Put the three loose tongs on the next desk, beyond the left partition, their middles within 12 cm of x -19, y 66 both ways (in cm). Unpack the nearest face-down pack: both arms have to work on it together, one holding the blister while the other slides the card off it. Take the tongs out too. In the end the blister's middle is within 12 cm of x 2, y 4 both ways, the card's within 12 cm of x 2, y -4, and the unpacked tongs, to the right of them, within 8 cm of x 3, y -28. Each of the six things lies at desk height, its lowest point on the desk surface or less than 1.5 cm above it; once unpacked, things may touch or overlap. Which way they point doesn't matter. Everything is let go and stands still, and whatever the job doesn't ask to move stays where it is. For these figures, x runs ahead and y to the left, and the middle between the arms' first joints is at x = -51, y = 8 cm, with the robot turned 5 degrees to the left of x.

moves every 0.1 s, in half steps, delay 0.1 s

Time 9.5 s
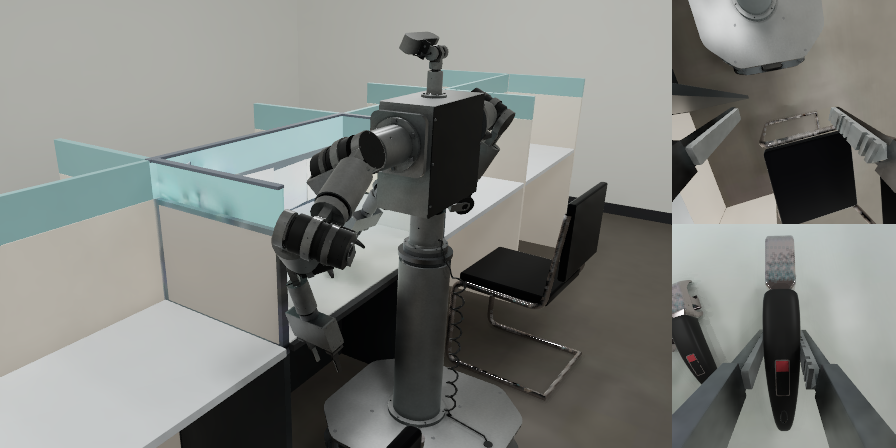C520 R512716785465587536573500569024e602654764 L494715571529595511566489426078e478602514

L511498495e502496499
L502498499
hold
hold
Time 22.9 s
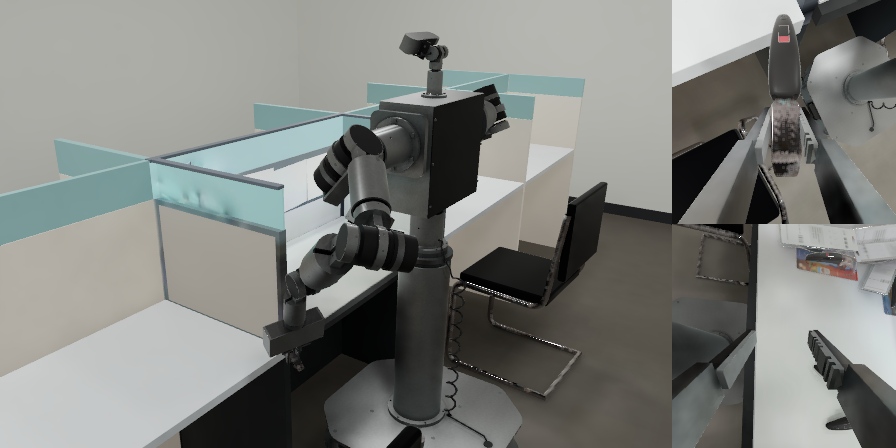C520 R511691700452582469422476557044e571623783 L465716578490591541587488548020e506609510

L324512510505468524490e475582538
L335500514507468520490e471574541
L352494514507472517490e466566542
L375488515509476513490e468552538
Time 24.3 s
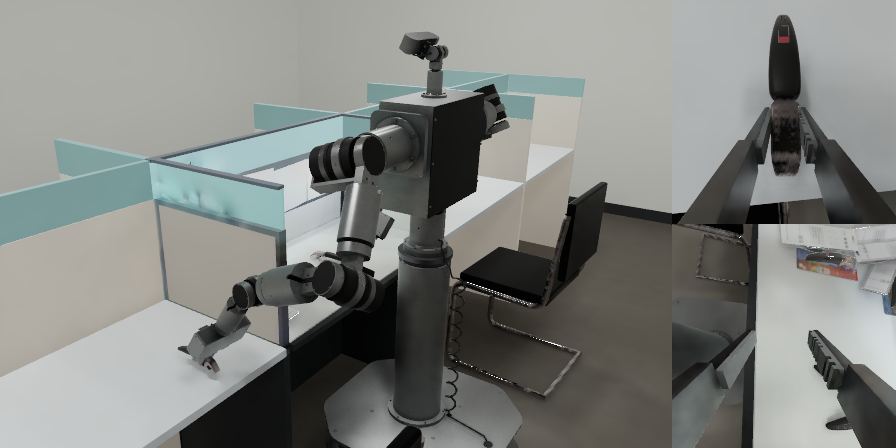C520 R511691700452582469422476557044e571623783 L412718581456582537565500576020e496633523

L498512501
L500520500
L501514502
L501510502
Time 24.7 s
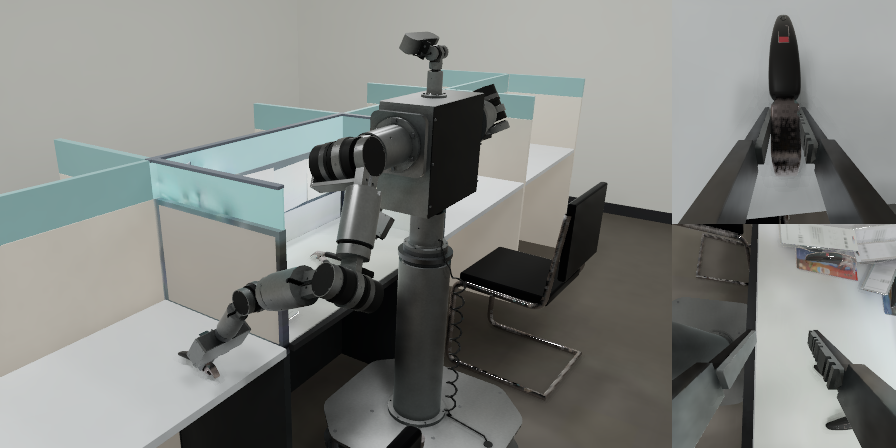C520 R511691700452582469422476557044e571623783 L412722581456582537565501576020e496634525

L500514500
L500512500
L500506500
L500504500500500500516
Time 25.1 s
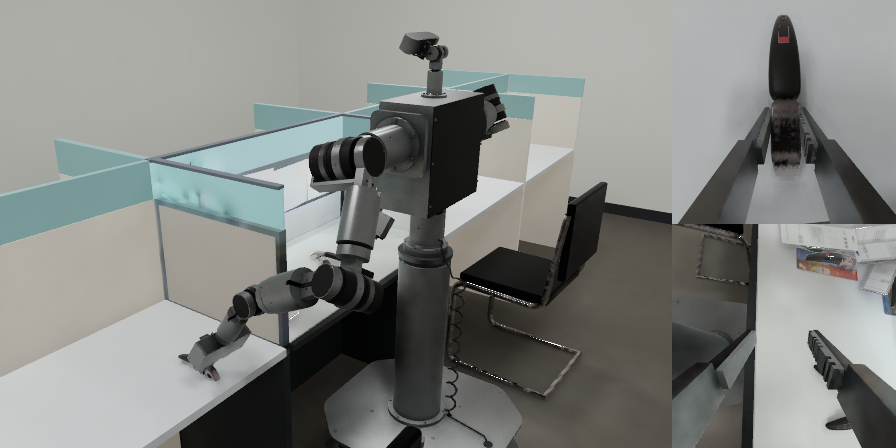C520 R511691700452582469422476557044e571623783 L412724581456582537565500576020e496635526

L500500500500500500516
L500500500
hold
hold
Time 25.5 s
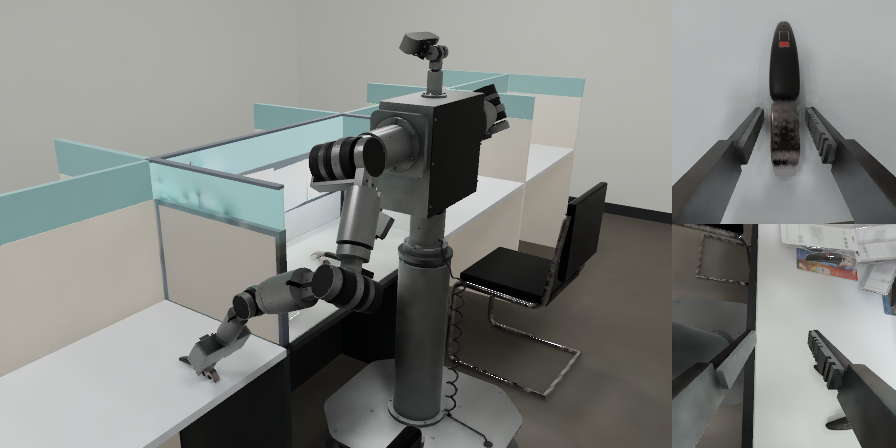C520 R511691700452582469422476557044e571623783 L412725581456582537565500576036e496635526

hold
L500490500
L500478500
L500476500500500500505
L500476500500500500505
L502476499500500500506
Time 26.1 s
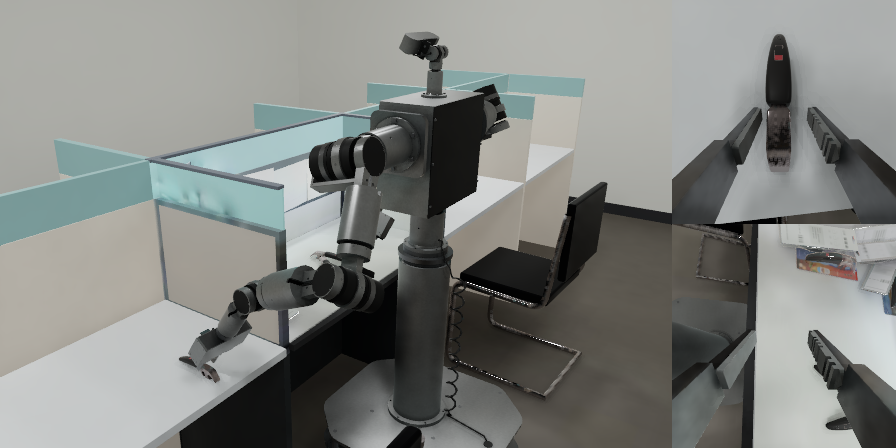C520 R511691700452582469422476557044e571623783 L412721583457582538565499576040e496634525

L500476497500500500505
L500486500
hold
hold
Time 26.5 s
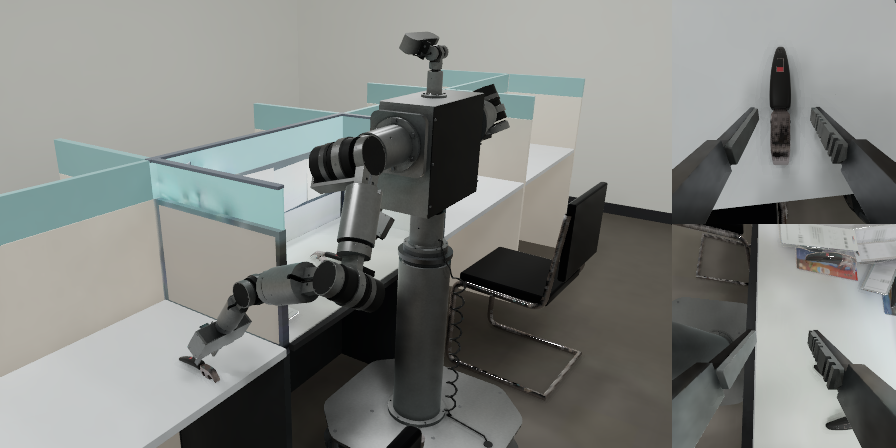C520 R511691700452582469422476557044e571623783 L412717582456582538565500576045e497633523

hold
R495504506499506498500e503502500
R482510526495520496500e507508502
R467518554492538493500e514514505
R456526579491554491500e519520506
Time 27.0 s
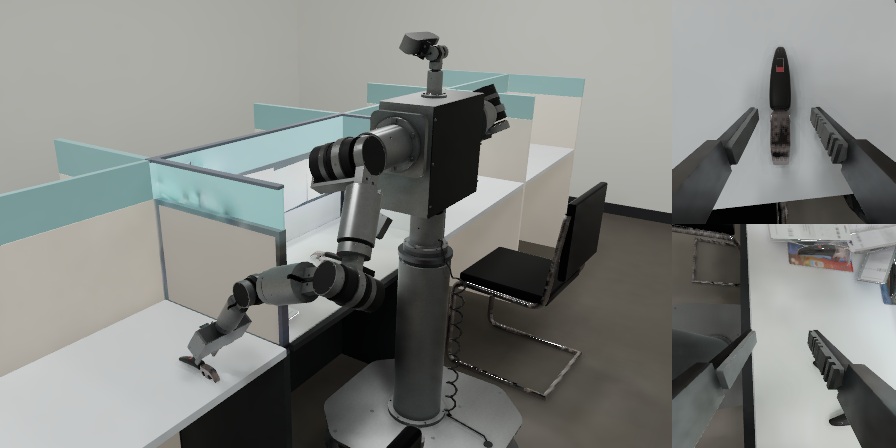C520 R508692705451583472428480567044e572624783 L412717582456582538565500576045e497633523

R454534600489566491500e522522506
R460542618487574492500e528524507
R469548631487578492500e530526508
R483550636490578493500e531526505
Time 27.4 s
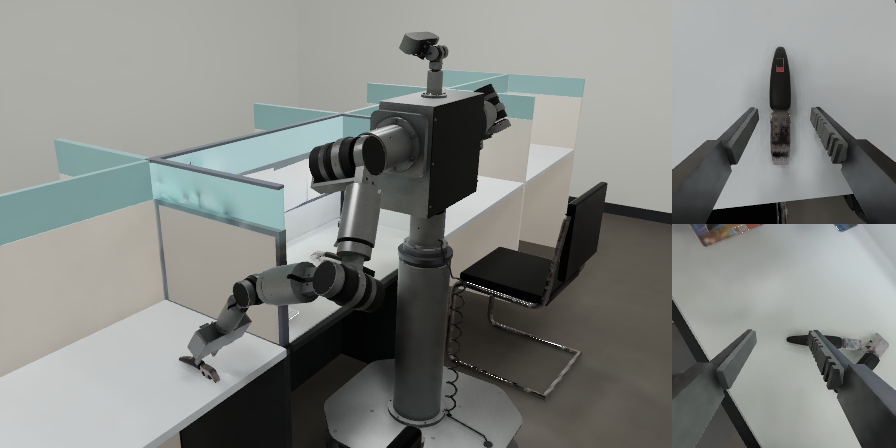C520 R498700728447584492472491596044e577629784 L412717582456582538565500576045e497633523

R499550634491574494500e531526505
R511546623490566497500e529522506
R517540604493558498500e524518505
R518530579496544498500e516512501
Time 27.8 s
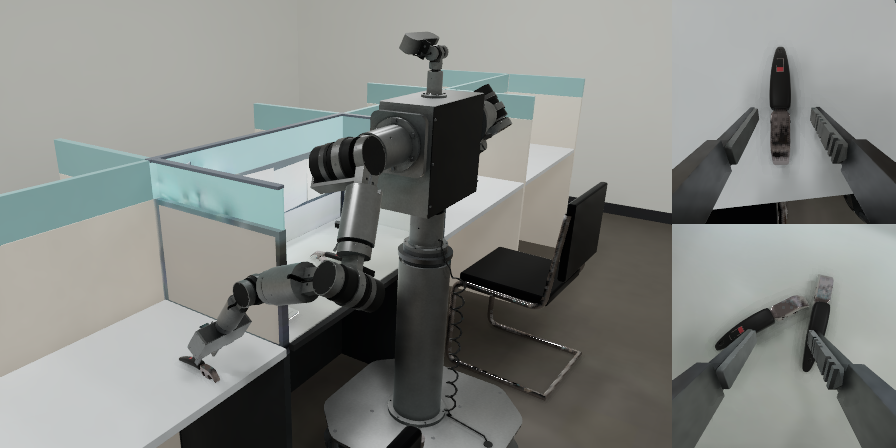C520 R498710756451586514527499596044e583634786 L412717582456582538565500576045e497633523

R511518546500524500500e511508502
R505506516500508500500e504504499
hold
hold
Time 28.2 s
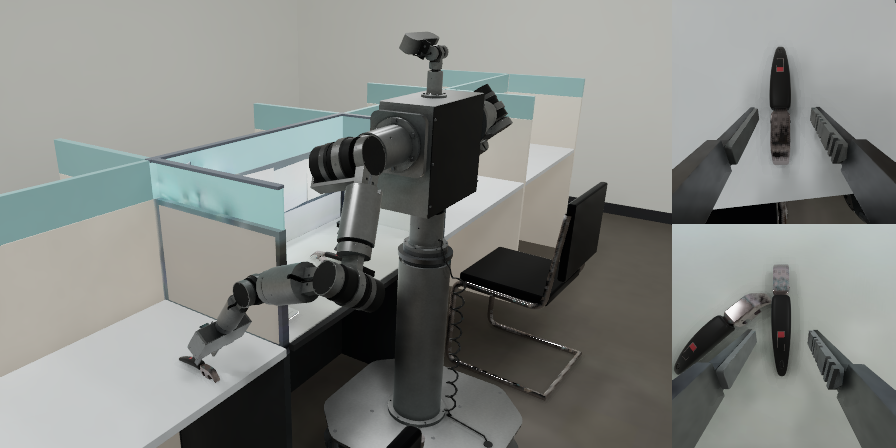C520 R500713765454586521542500591044e585636786 L412717582456582538565500576045e497633523

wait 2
R497510500
R493518500
R491520501500498500500
R491520501
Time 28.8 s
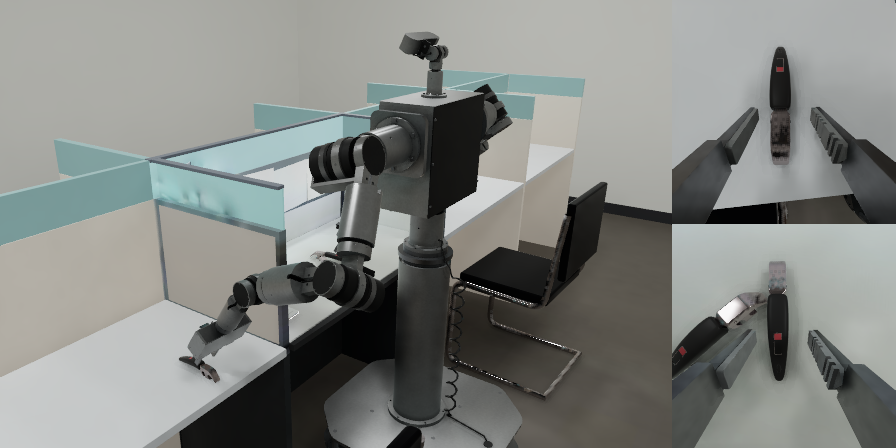C520 R499716766455587522542500591044e585636785 L412717582456582538565500576045e497633523

R490522503
R488524504
R488524504
R488524504
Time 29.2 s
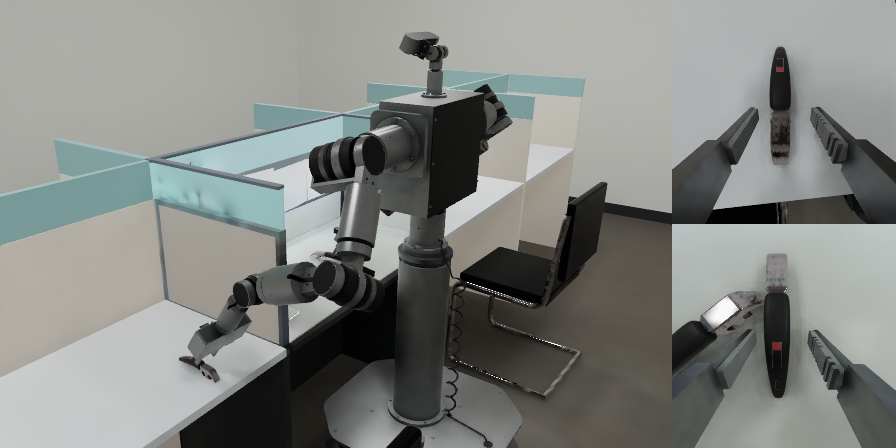C520 R497721767455586522542499591044e584637782 L412717582456582538565500576045e497633523

R493512500
R494508499
R494514502
R494512502
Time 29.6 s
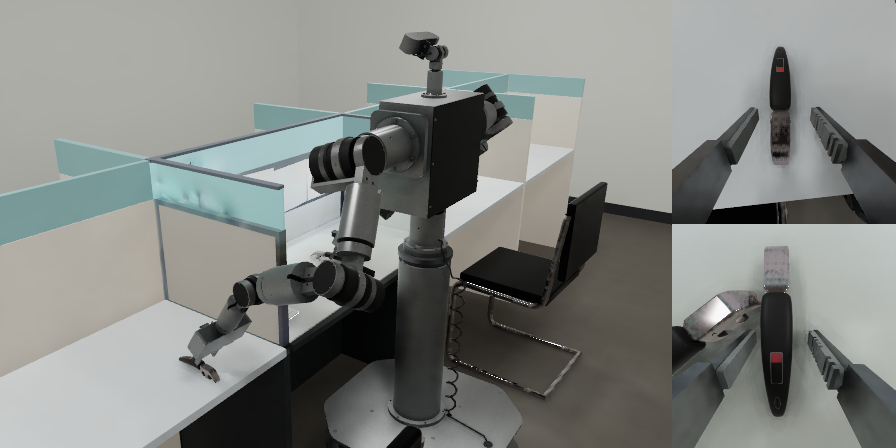C520 R495724768455586522542499591044e582637780 L412717582456582538565500576045e497633523

R496508501
R497504500500498500492
R500502500500498500492
R500500500500500500483
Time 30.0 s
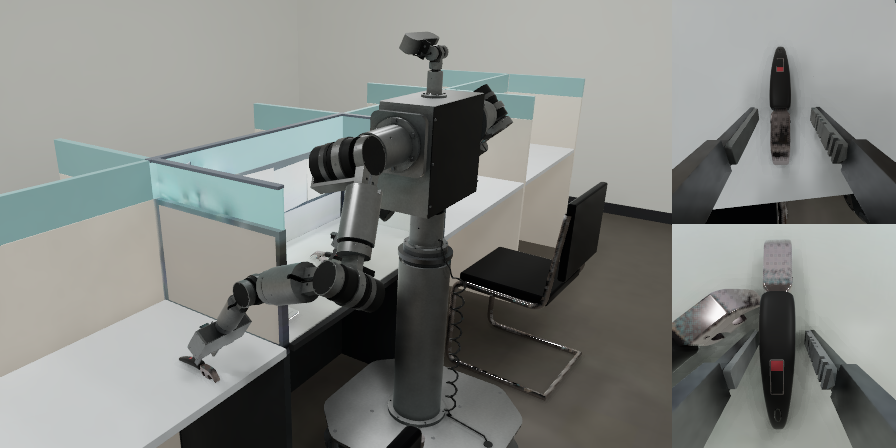C520 R494725768454586521541500591037e582637779 L412717582456582538565500576045e497633523

R500500500500500500483
R500500500500500500484
R500500500500500500484
R500500500500500500492
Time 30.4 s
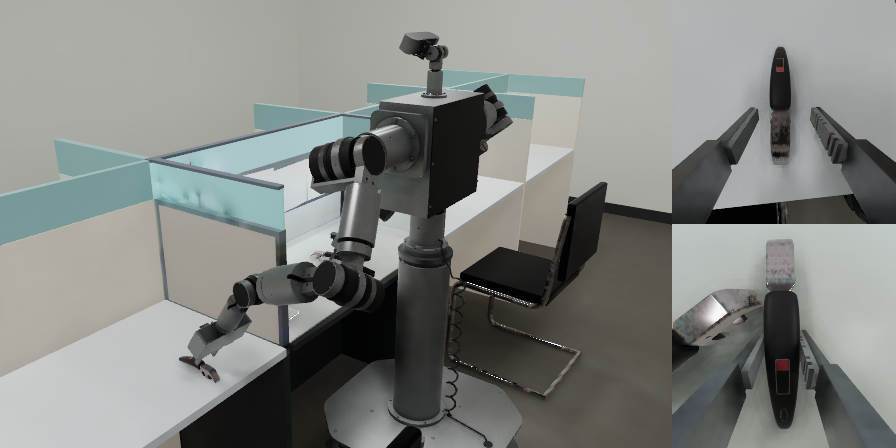C520 R494725768454586521541500591024e582637779 L412717582456582538565500576045e497633523

R500500500500500500492
R502490499500500500492
R506480498
R508476497
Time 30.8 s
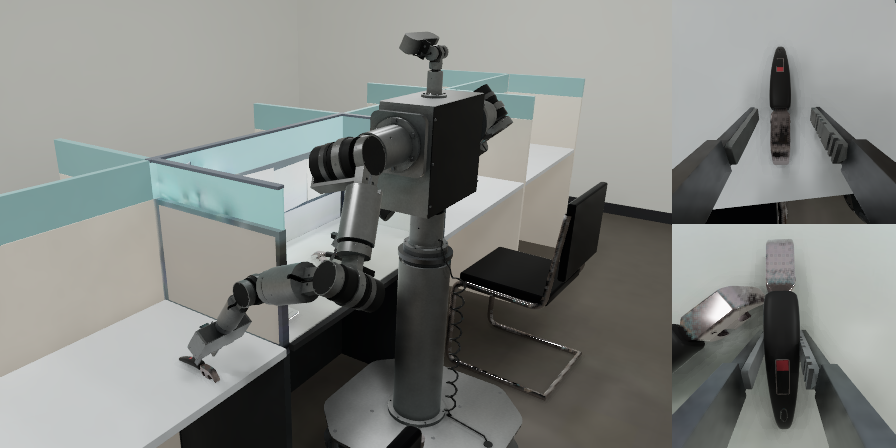C520 R495724767455587520541500591024e582637779 L412717582456582538565500576045e497633523

R509476499
R510476497
R510474497
R509474496
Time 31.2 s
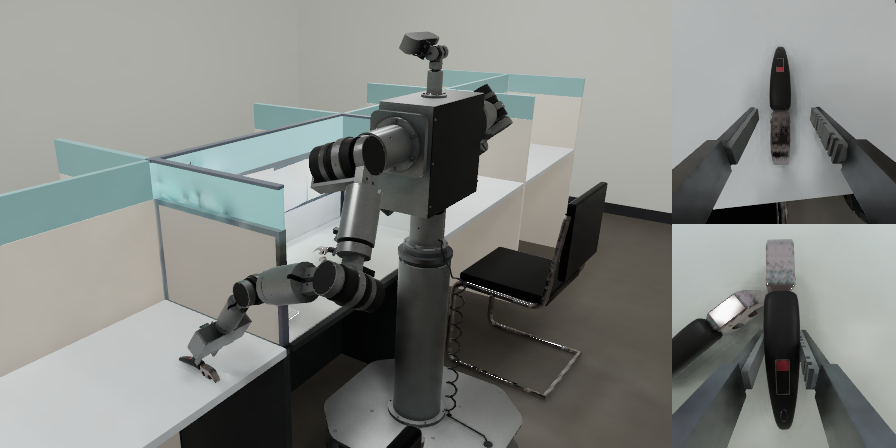C520 R497719766455587520540500591024e583636783 L412717582456582538565500576045e497633523

R506482498
R503492500
hold
hold
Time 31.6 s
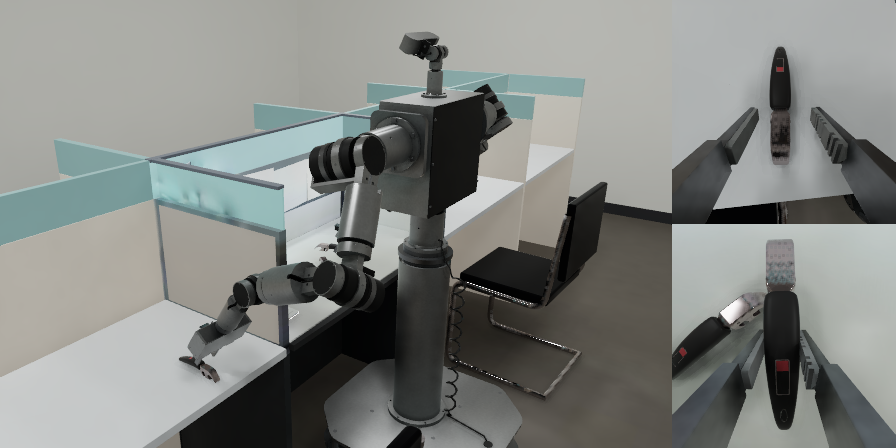C520 R498716765455587520540500591024e584636784 L412717582456582538565500576045e497632523

hold
L517502513500506497500e496494495
L566508543499522491500e497484490
L630512576498538484500e499474481
L690510591501548477500e498464477
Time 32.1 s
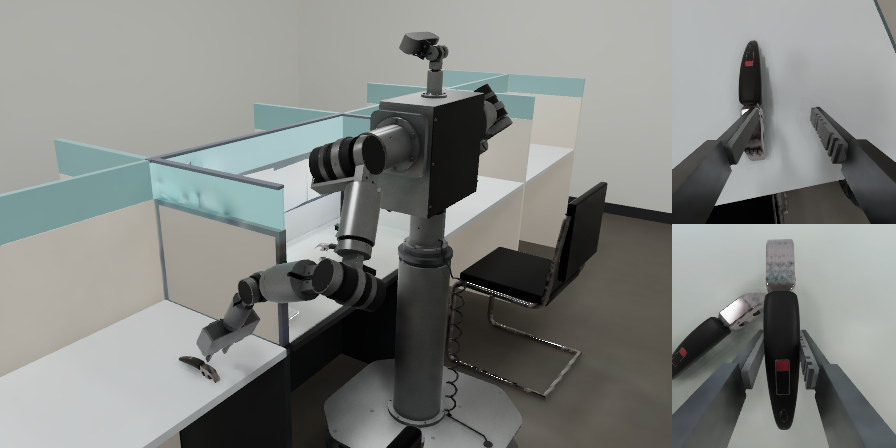C520 R498716765455587521541500591024e584636784 L423718589465584542573497568045e496630521

L737504585502554469500e498458477
L759490566506554464500e496460478
L747474543507544462500e497464482
L700466523505532469500e496472488
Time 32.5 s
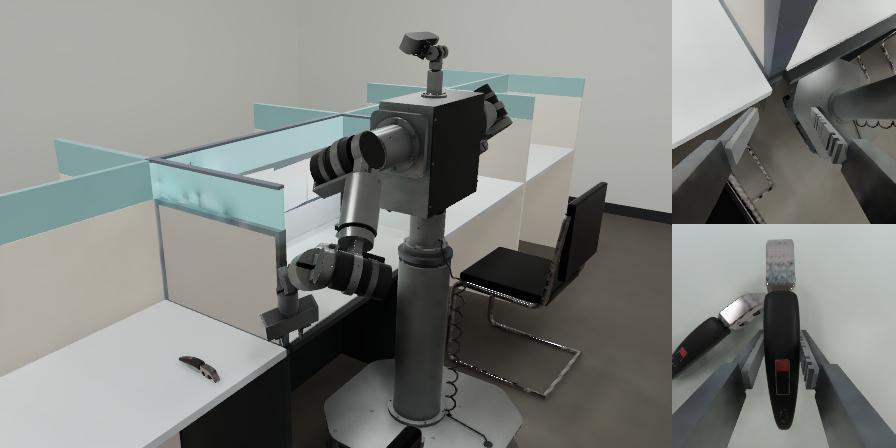C520 R498716765455587521541500591024e584636784 L474716606504586552591475534045e496622517

L621472510503520480500e497484492
L544490500501508492500e499494498
L507498500
hold
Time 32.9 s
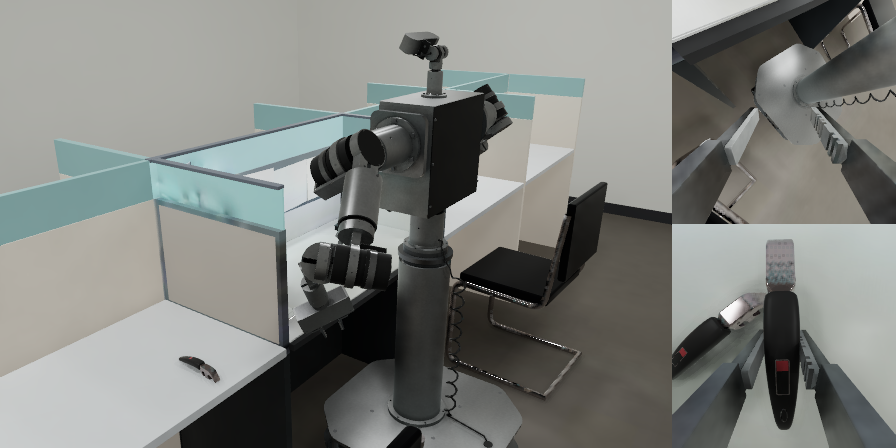C520 R498716765455587521541500591024e584636784 L497712609521583552590463522045e495619516

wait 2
L502502506e502506503
L506506525502504503500e502524513
L509510553506512505500e501548529
L513512579509516506500e497568547
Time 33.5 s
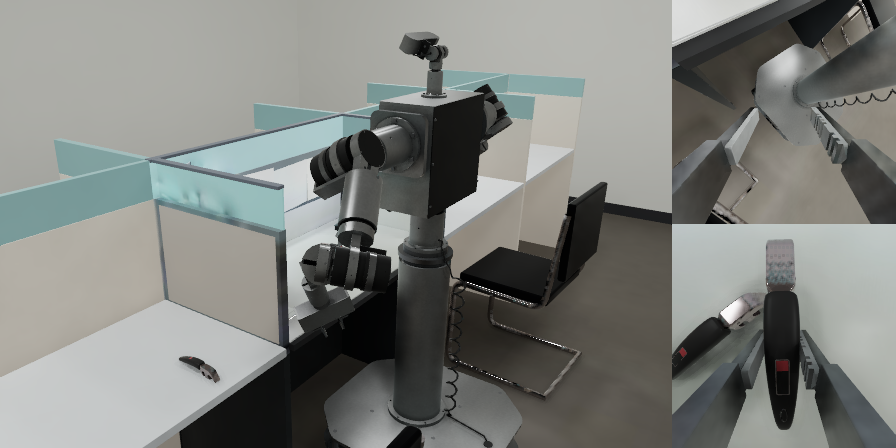C520 R498716765455587521541500591024e584636784 L497713612522583552592464519045e495623518

L514510604513520508500e490580564
L515504625514528512500e481588583
L512492642515532517500e469588604
L509482652516536523500e460580618
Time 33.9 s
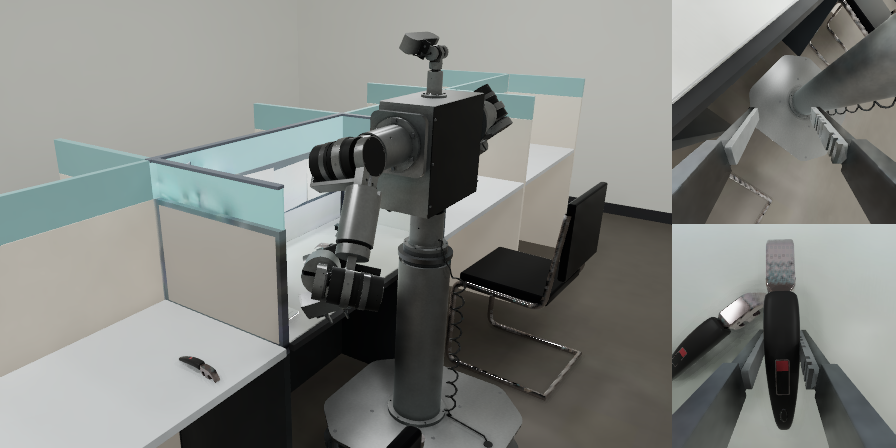C520 R498716765455587521541500591024e584636784 L501715635526580555595470499045e492639533

L506472654516540528500e452566631
L502462649516540533500e447548638
L498454637514538537500e446528636
L494452621513536538500e449512631
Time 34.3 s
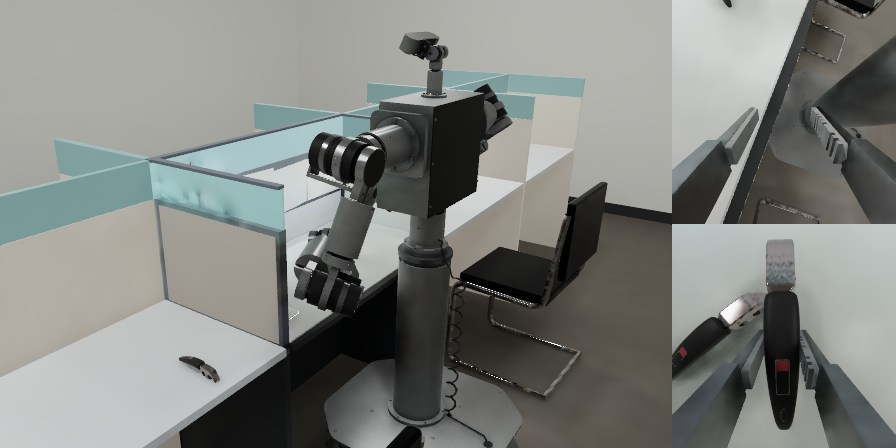C520 R498716765455587521541500591024e584636784 L503709667525579556594493468045e482652561

L492452605511532536500e456500616
L491454583508526531500e464490600
L494464559506518525500e474488573
L496478535503510515500e486492542
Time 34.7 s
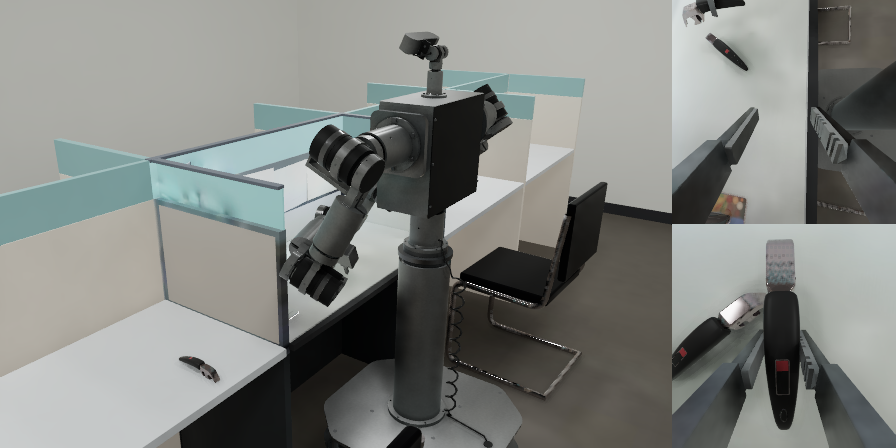C520 R498716765455587521541500591024e584636784 L501699687517581557583519448045e474653583

L498492514502504506500e497498517
hold
hold
hold
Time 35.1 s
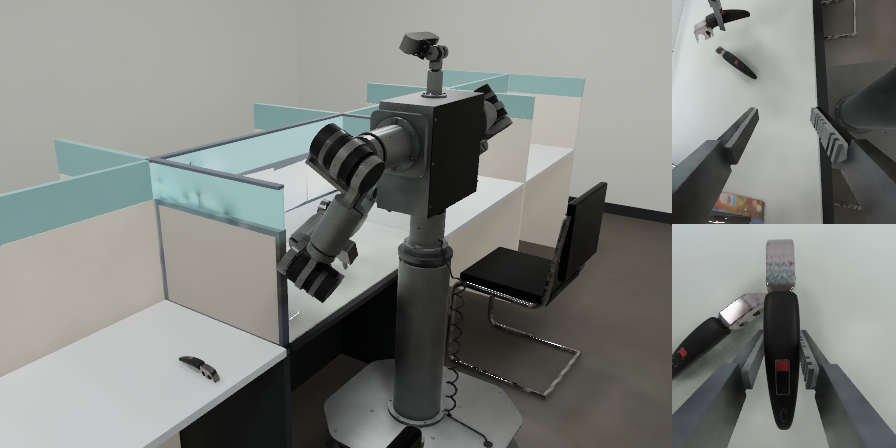C520 R498716765455587521541500591024e584636784 L501697690515581557580524446045e472652588

hold
R498500494500496500490e500500500
R496500478502486499490e499500498
R495496456503474498490e495498496
R494494438504462499490e492496496
R495494422507452500490e492496496
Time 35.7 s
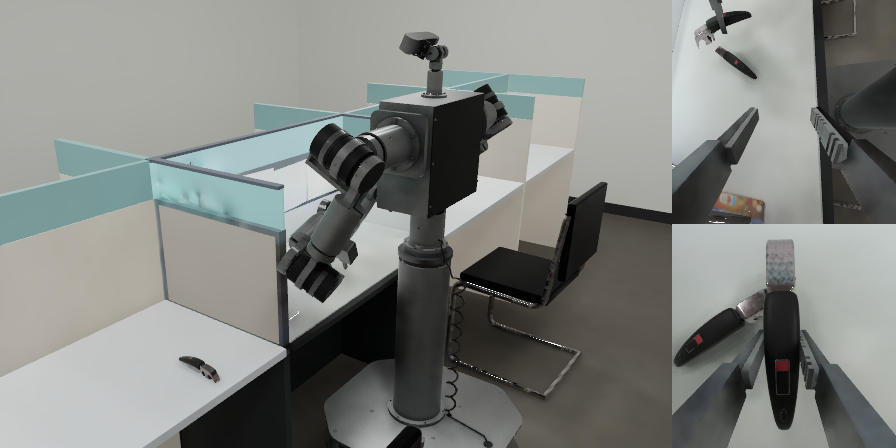C520 R497715759453587516527497596024e583635784 L501697690515581557580524446045e472652588

R498492410507444500490e490496493
R503488402507440500490e490496493
R509486397510438503490e489496491
R514486393509436506490e489496491
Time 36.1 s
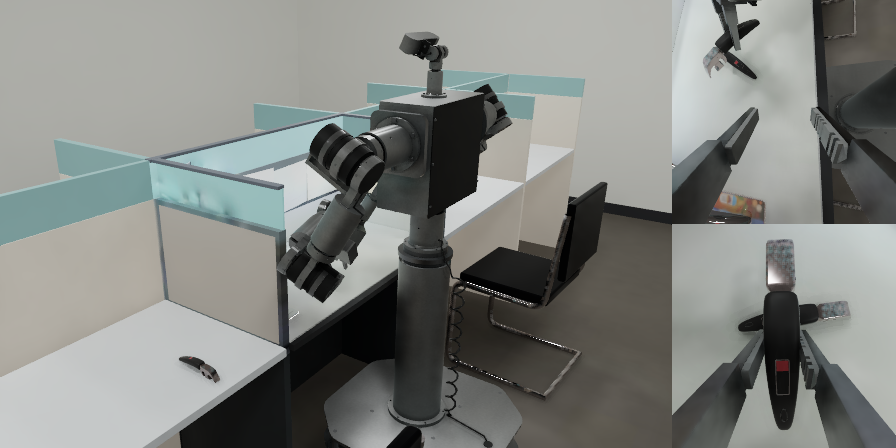C520 R497713739450586499483491598024e581634782 L501697690515581557580524446045e472652588

R519486397508436507490e490496493
R524486404508440507490e490494493
R527486411508444507490e489494491
R526486424506452508490e490496493
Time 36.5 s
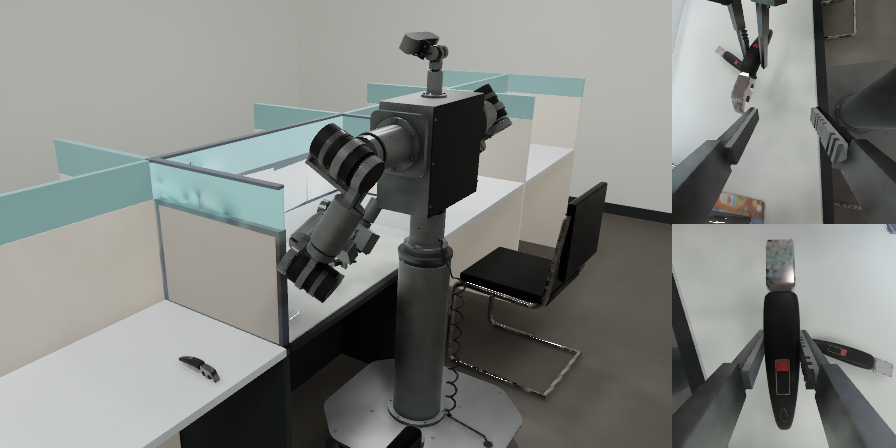C520 R502710717450585481439482578024e579634780 L501697690515581557580524446045e472652588

R524488438503462508490e494498495
R519492454504472505490e495498496
R511496475502484503490e495498496
R504498492501494502490e500500500
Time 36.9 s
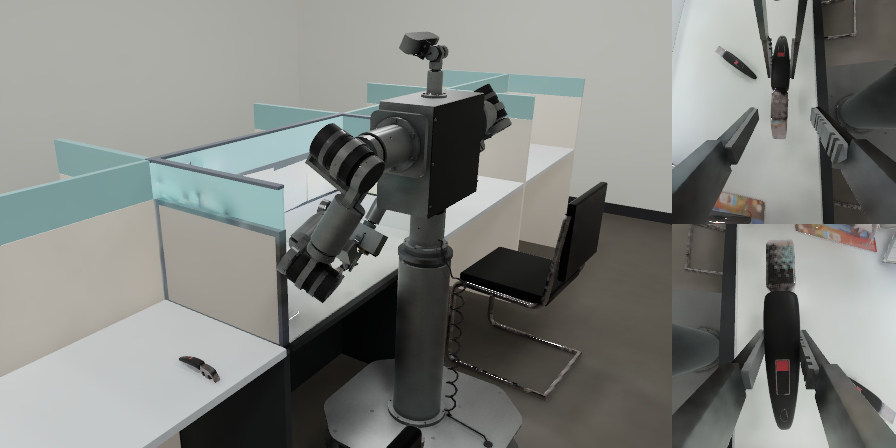C520 R506708705453583470422477559024e577633779 L501697690515581557580524446045e472652588

hold
hold
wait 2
R498492494
R497484490
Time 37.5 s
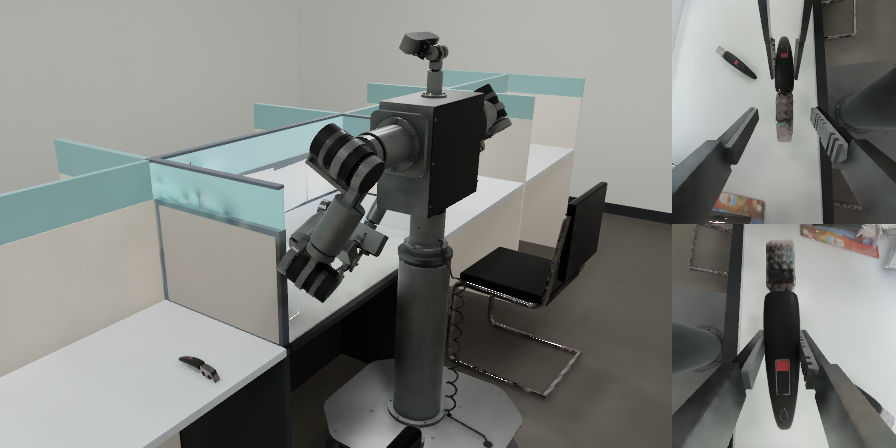C520 R507708704453583470421476557024e577632779 L501697690515581557580524446045e472652588

R499486491
R499488491e471466504
R499486491e466460505
R495486494
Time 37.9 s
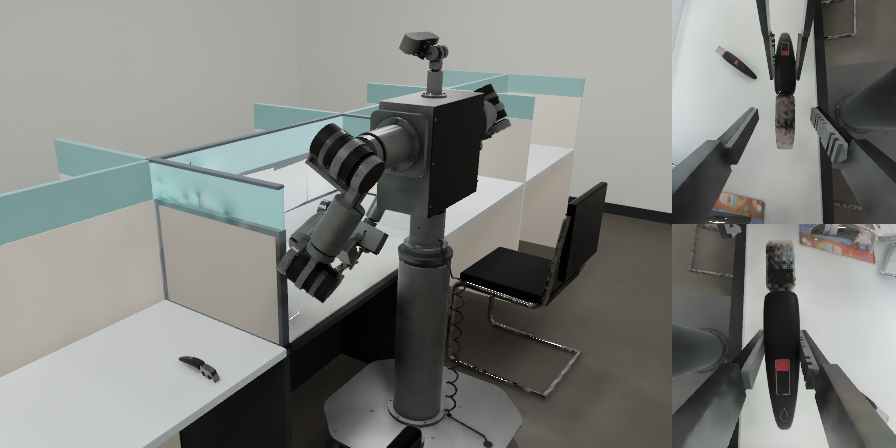C520 R506705702453583470421476557024e573629779 L501697691515581557580524446045e472652588

R498492494
R499492496
R498490494
R498490494
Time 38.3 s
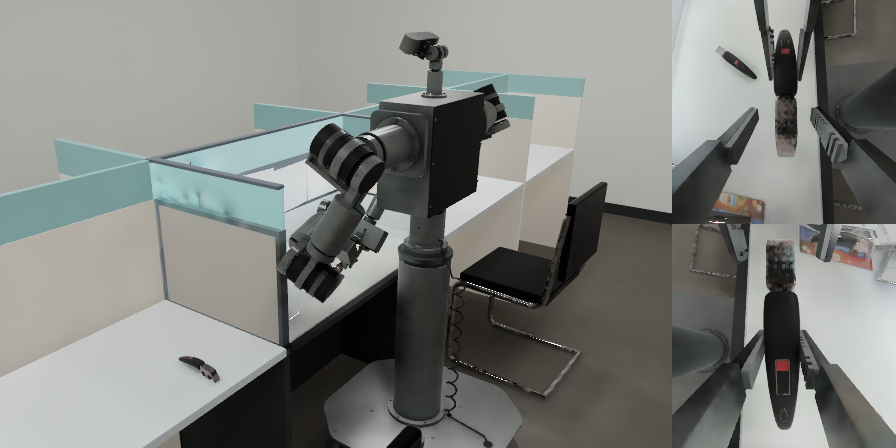C520 R506703700453583470421476556024e571626778 L501697691515581557580524446045e472652588

R498492494e490486500
R499492496e490488500
R499496498
R499496498
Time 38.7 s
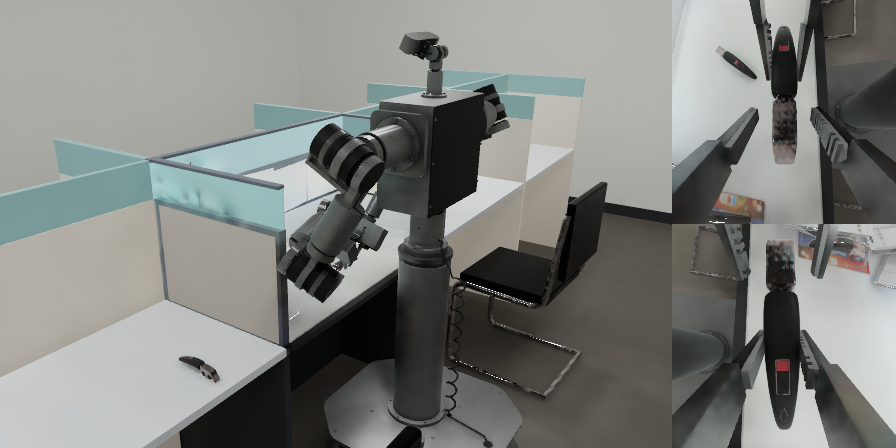C520 R506701699453583470421476557024e569624778 L501697691515581557580524446045e472652588

R499494496 Le510506500
R499494496 Le512506499
R499496498
R499496498
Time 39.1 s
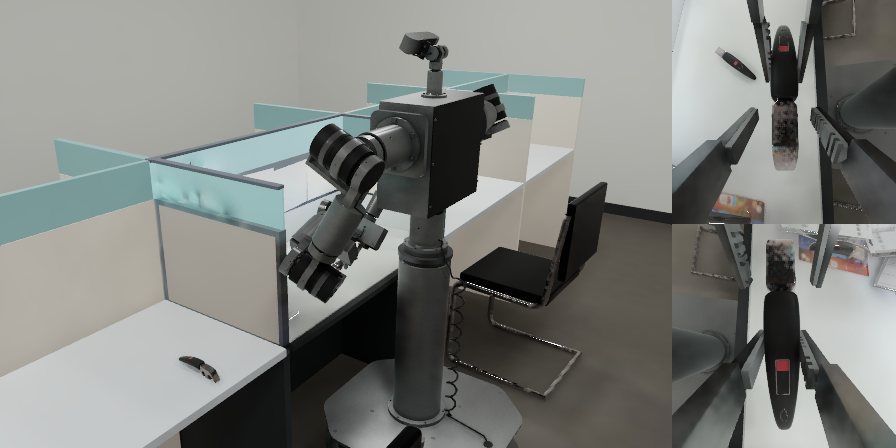C520 R506700699453583470421476556024e569624778 L501697691515581557580524445045e473652588

R499496496
R500496497
R499496498
R499496498
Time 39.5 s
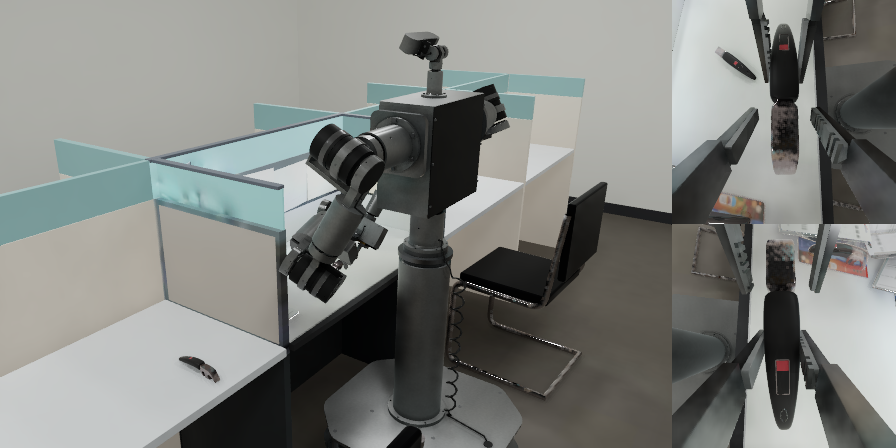C520 R505699698453583470421476556024e568624777 L501697691515581557580524445045e473652588

R500496497
hold
R499496498 L500500500500500500492
R500496500 L500500500500500500492
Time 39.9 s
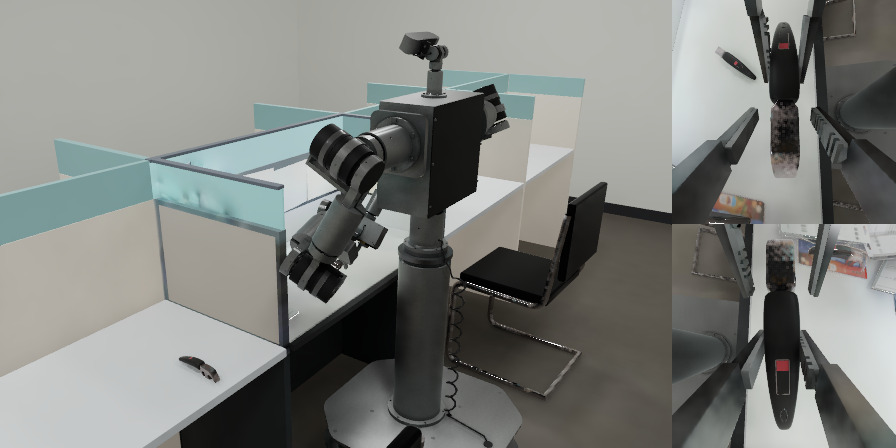C520 R505699698453583470421476556024e568623777 L501697691515581557580524445043e473652587

R500496500 L500500500500500500483
R500496500 L500500500500500500483
R500496500 L500500500500500500483
L500500500500500500485
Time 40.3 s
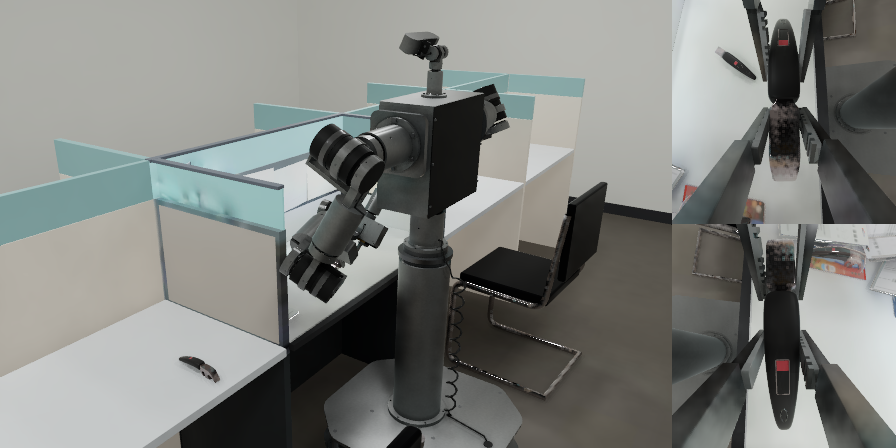C520 R505698698453583470421476556024e568623777 L501697691515581557580524446022e473652587

Re506508501 L500500500500500500487
Re506508501 L499500498500500500492
L500500500499500498492
R500500500500500500520 L500500500499500498492
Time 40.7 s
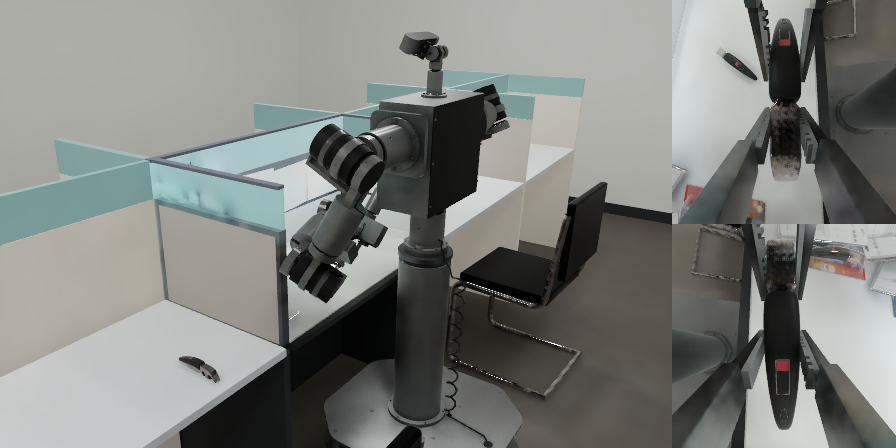C520 R505697698453583470421476556024e568623777 L501697691515580557580524445020e473652588

R500500500500500500520
R500500500500500500506
hold
hold
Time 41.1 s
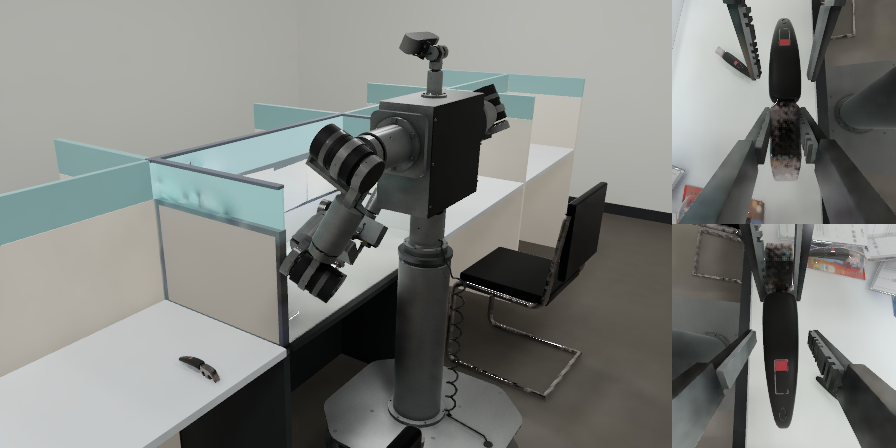C520 R505697697453583470421476557043e568623777 L501697691515581557580524445020e473652588

hold
R506490505
R513480508
R509484509
R509484509
R511478509
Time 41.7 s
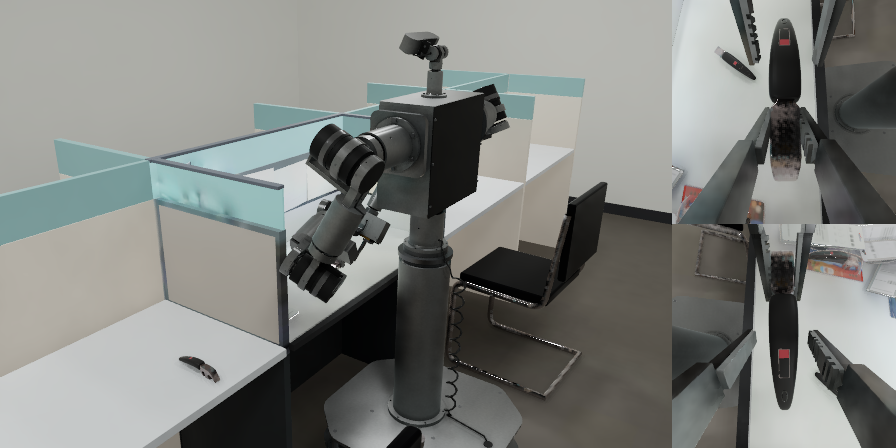C520 R508694698453583469421476556043e569622779 L501697690515581557580523445020e473652588

R509482509
R510484507
R511480509e511506512
R509482509e511508509
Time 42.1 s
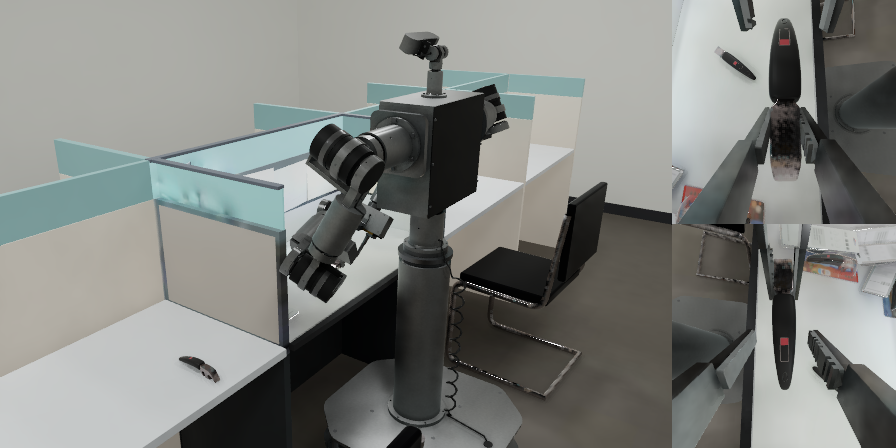C520 R510689700453583469421476556043e569621782 L501697690515581557580523445020e473652588

R505494504
hold
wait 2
L502502496e505502496
L505508486498494494490e511506482
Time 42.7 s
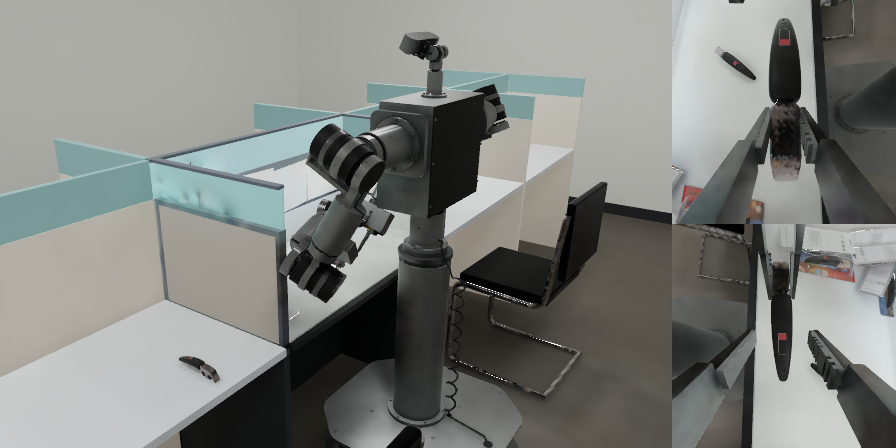C520 R511688701453583469421476557043e570622783 L501698690515581557580523445020e474653587

L507518472498490487490e520510463
L511524457497486480490e529512444
L513530443496480474490e537512429
L513536429494478472490e545508415
